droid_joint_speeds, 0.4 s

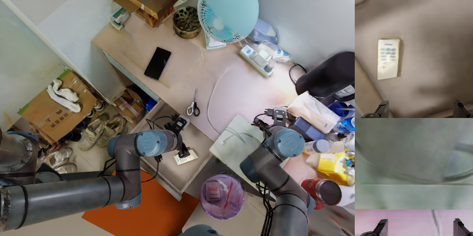R joints 76 -55 102 -158 -87 -6, 717 -335 37, 37 -5 -93, 12 99 0, 87. L joints 37 -65 121 -166 -82 -20, 487 -51 26, 32 -19 -93, 50 86 0, 88. Camera 384 -91 874, 19 13 -97, 55 -84 0

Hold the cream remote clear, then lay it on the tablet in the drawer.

[0.00, 0.00, 0.00, 0.00, 0.00, 0.00, 0.00, -0.18, 0.31, 0.04, -0.31, -0.01, -0.02, 0.00]
